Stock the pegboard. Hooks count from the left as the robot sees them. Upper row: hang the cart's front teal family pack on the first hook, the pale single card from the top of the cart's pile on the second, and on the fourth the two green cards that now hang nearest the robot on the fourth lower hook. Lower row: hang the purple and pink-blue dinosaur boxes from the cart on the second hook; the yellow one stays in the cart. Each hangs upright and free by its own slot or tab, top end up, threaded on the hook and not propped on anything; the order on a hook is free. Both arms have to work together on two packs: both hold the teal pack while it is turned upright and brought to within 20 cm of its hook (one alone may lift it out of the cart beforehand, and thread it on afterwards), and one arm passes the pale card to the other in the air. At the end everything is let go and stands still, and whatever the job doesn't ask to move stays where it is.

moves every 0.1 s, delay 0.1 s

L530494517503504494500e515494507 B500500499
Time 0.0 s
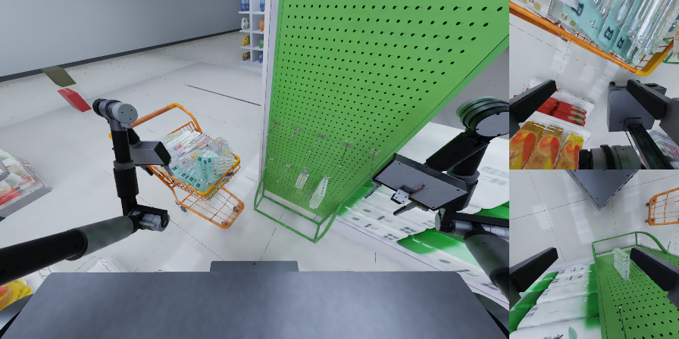C550 R607613303493600494427499569082e654614287 L398627345501600501600499497082e399624300 E500550

L600474547510512481500e548478522
L652451556513518472500e571464528
L593465527507512484500e544475517
L555474509503507491500e526483509
L534484507502504494500e515489505
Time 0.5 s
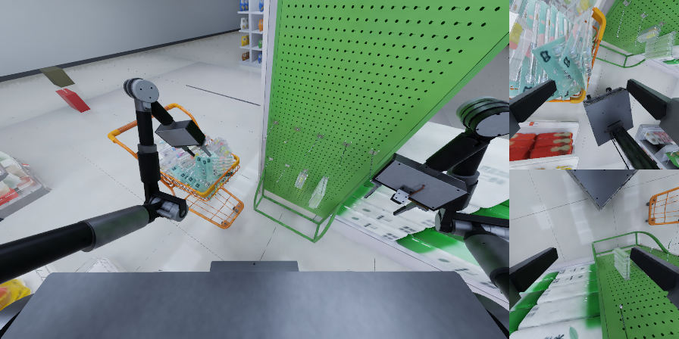C550 R607613303492600494427499569082e654614287 L447612364534593511592470474082e416616306 E500550

L510494502
hold
hold
hold
L497504501502499499460
L493509501504498499460
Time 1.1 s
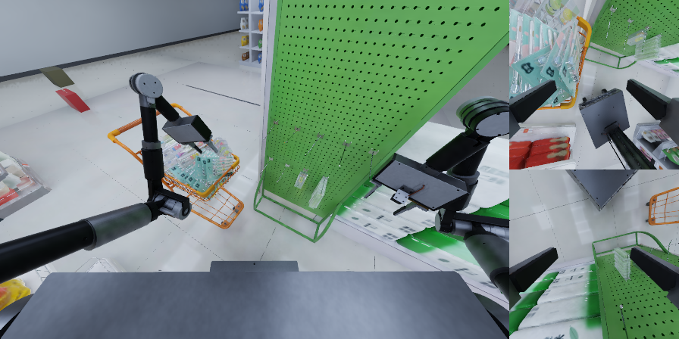C550 R607613303492600494427499569082e654614287 L450610364536592513591469472055e418615307 E500550

L495507500502499500471
L495508501502499499481e477509496
L493510502504498499494e471514493
L488513501504498500500
L494508500503499499500
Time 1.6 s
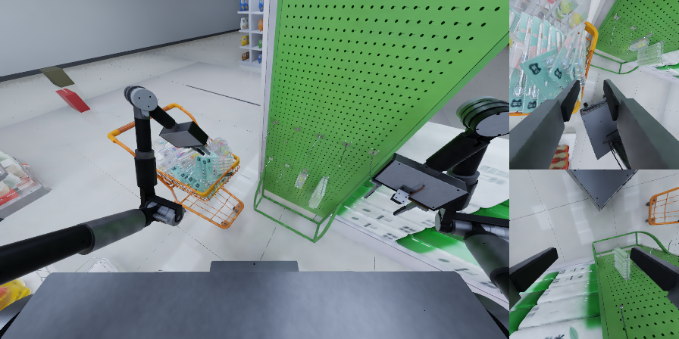C550 R607613303492600494427499569082e654614287 L447615365537591520591469473026e410621303 E500550

L494508500503499499500
L493510501504499499500
L492511501504498499500e482513488
L495508501e484508493
L493508501503499500500
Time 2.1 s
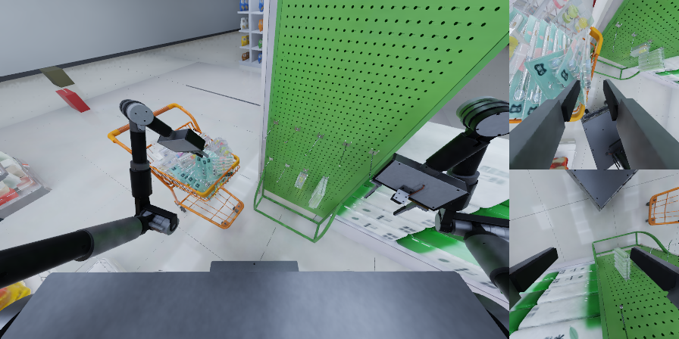C550 R607613303492600494427499569082e654614287 L443619366538589527591469473026e404627297 E500550

L492510501504499499500
L491512500504498499500
L495508500503499499500
L501509502
L504511504
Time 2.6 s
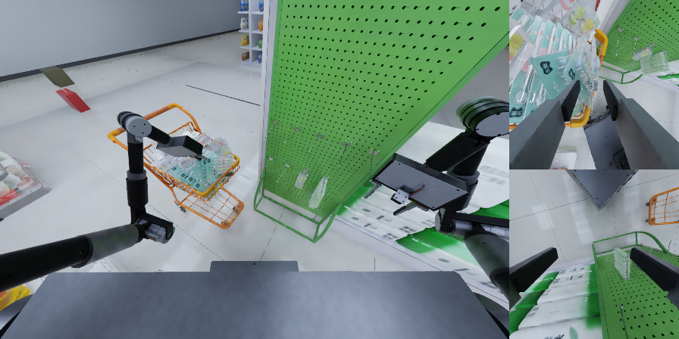C550 R607613303492600494427499569082e654614287 L441624367540586533591469472026e401632292 E500550

L505512504
L504508502
L504509502
L505511504
L504510503
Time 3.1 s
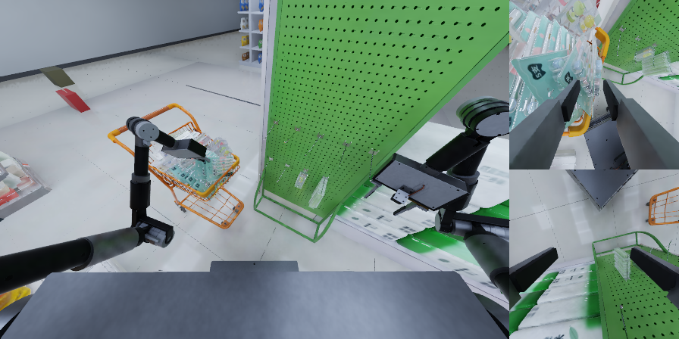C550 R607613303492600494427499569082e654614287 L443629369539586533591469473026e401634290 E500550

L503509503
L504508503
L503505501
L501503500
L500501501500500500474
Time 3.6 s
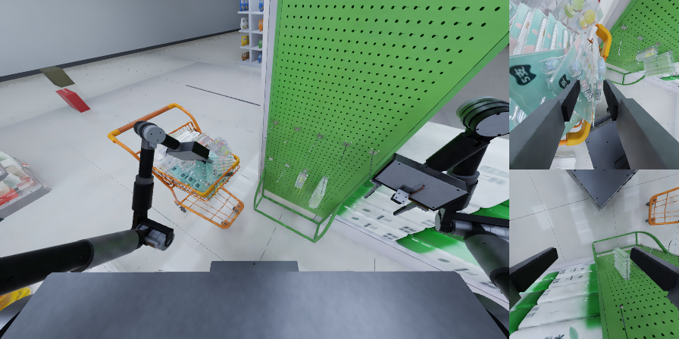C550 R607613303492600494427499569082e654614287 L444633370539586533591469473026e401635289 E500550

L500500500500500500474
hold
hold
hold
L499493501
L497486501
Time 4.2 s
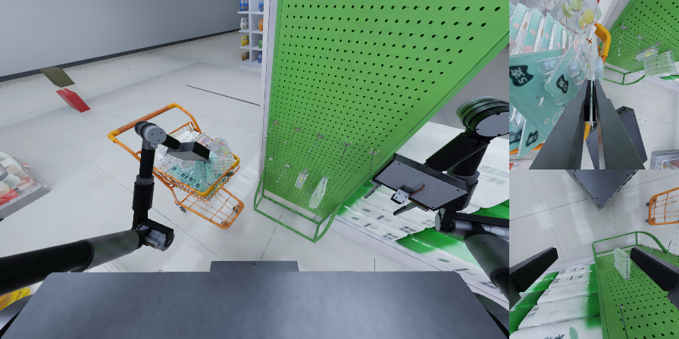C550 R607613303492600494427499569082e654614287 L445632370539586532591469472001e401633291 E500550

L493471503
L491459504
L490454505
L490453505
L490452505
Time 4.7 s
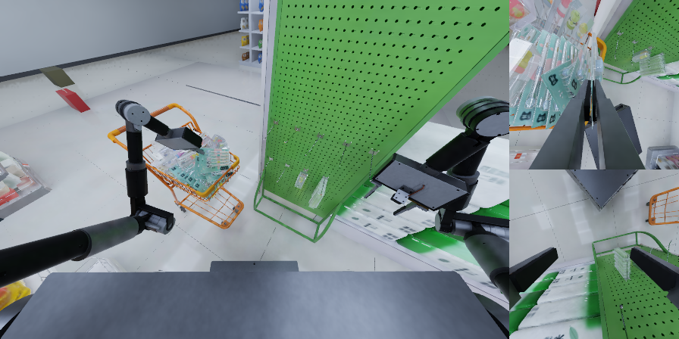C550 R607613303492600494427499569082e654614287 L439613371539587532591469473001e401623301 E500550

L489452505
L489452505
L490452505
L492462504
L494472503
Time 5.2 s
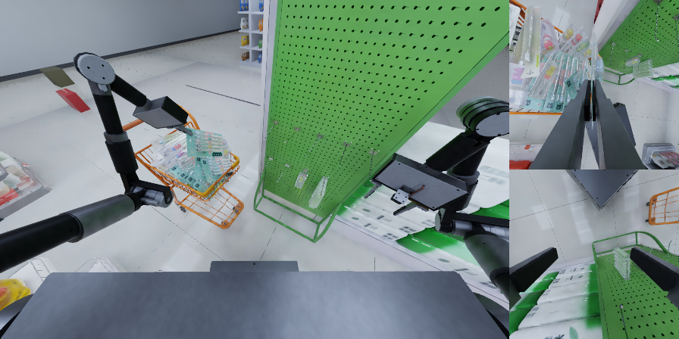C550 R607613303492600494427499569082e654614287 L434589373539586533591469473001e401607313 E500550

L497486501
L500496500
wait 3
B500502494
B501504489
B501506484
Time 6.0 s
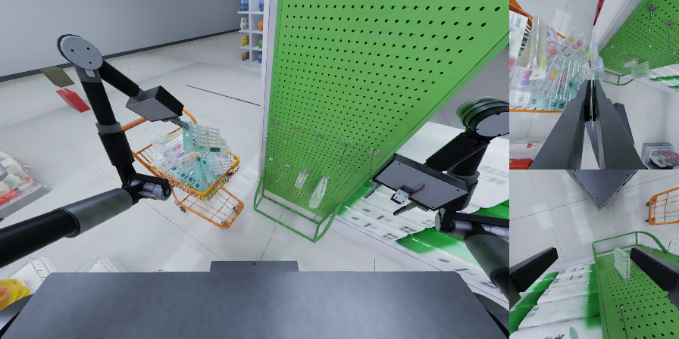C550 R607613303492600494428499569082e654614286 L433586373539586533591470473001e402603316 E500550

B501508481
B501508479
B502509479
B502509479
B502509479
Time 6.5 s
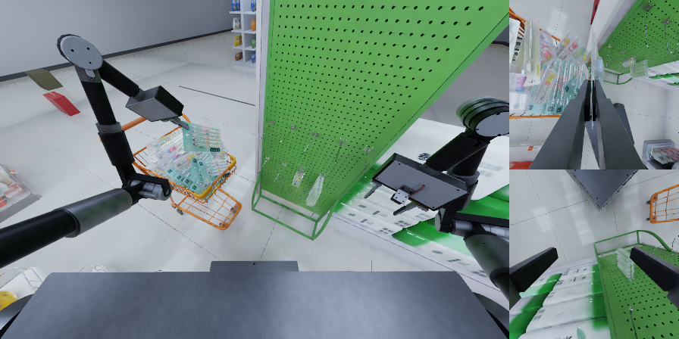C550 R606612304492600494428499569082e653612287 L433584374539586533591469472001e401601317 E500550

B502508479
B502508479
B502508479
B502509478
B502509478
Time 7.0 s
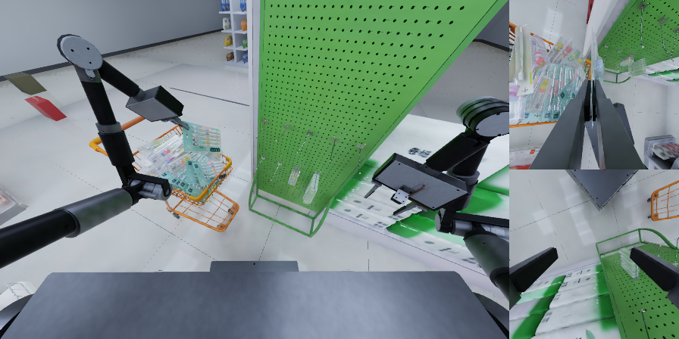C550 R606612305492600494428499569082e652612289 L432584376539586532591469472001e400601319 E500550

B502509478
B502508478
B501508479
B501508479
B501509479
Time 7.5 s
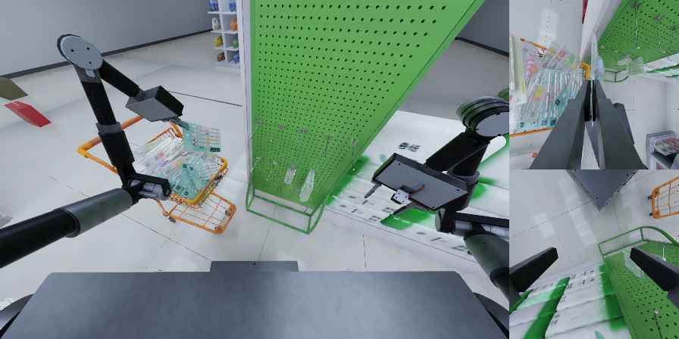C550 R606612305492600494428499569082e652612289 L432584376539586532591469472001e400601319 E500550

B502509479
B502509479
B502509478
B502508478
B502508479
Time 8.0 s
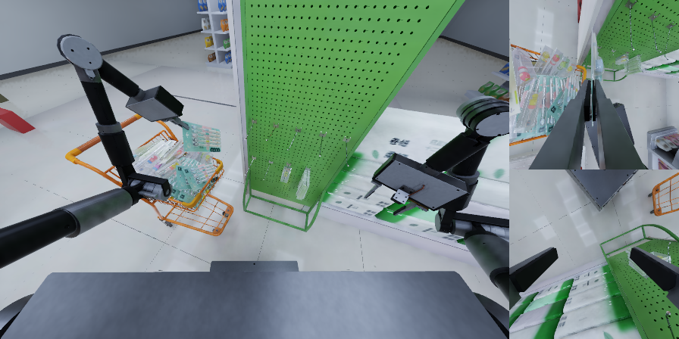C550 R606612305492600494428499569082e652612289 L432584376539586532591469472001e400601319 E500550

B502508479
B502509479
B501509479
B501509479
B501509478
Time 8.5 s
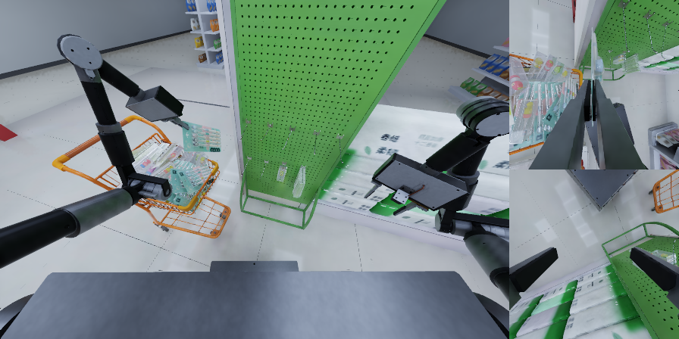C550 R608614301492600494428499570082e655615285 L435587373539586532591469472001e403604316 E500550

B501506484
B501504490
B501502494
hold
hold
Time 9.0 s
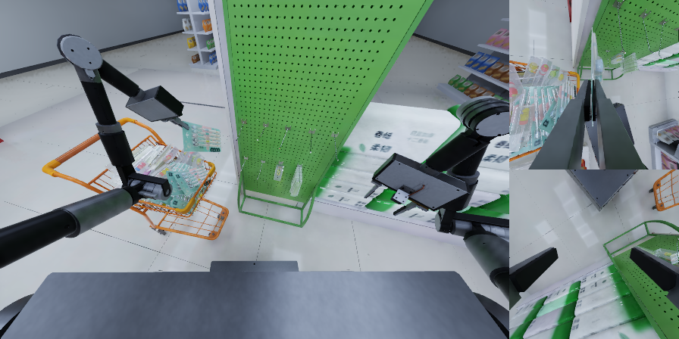C550 R608614302492600494428499569082e654615286 L434587373539586533591469472001e402604315 E500550

hold
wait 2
L505505499501505502499e497502499
L518518495503517505499e487508496
L532536487504530508499e478515491
L539552476503538509499e472519487
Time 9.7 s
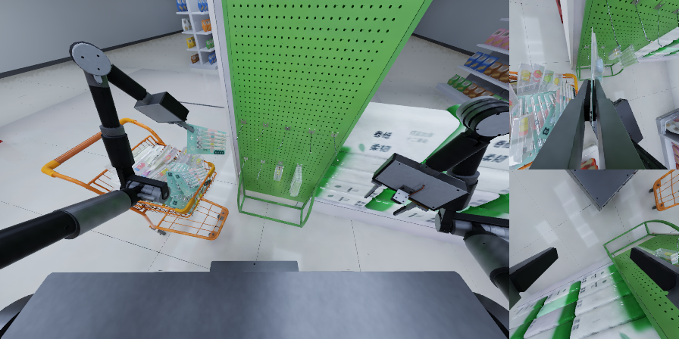C550 R608614302492600494428499569082e654615286 L443594370541587526582477448001e398607313 E500550

L539559467500540507499e471520485
L531554464498533504499e476516486
L517536474498520502499e484511490
L505515489499507501499e494504496
L500503498
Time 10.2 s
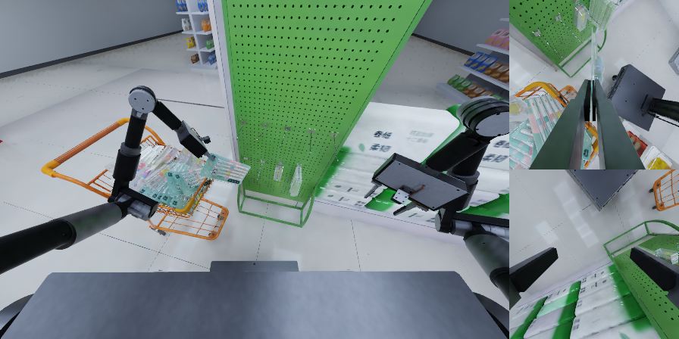C550 R608614302492600494428499569082e654615286 L457616356543590504548480415001e388614308 E500550

L500500500
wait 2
L502502500500502500499e500500500
L506506500501506500499e499499500
L511511499502511500499e497499500
L515517498503515501499e496498501
